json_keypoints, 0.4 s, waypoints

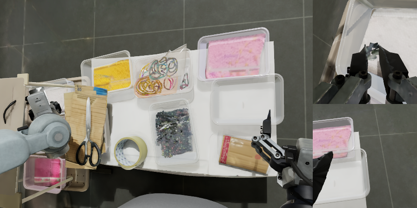R 454 -296 201, 79 -7 -61, -9 -100 0, 92. L 484 457 26, 27 71 -65, 36 -70 -62, 13. Camera 448 -200 700, 4 33 -94, 1 -94 -33
{"right": {"points": [359.7, -287.7, 274.6, 459.1, -240.3, 201.1, 449.5, -351.5, 201.1]}, "left": {"points": [451.5, 371.0, 104.0, 490.2, 444.9, 16.1, 478.2, 468.3, 36.8]}}

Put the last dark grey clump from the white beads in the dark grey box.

{"right": {"points": [359.7, -287.8, 274.5, 459.1, -240.0, 201.2, 449.5, -351.8, 201.1]}, "left": {"points": [415.9, 259.7, 201.5, 454.7, 315.0, 101.8, 454.7, 331.6, 113.0]}}
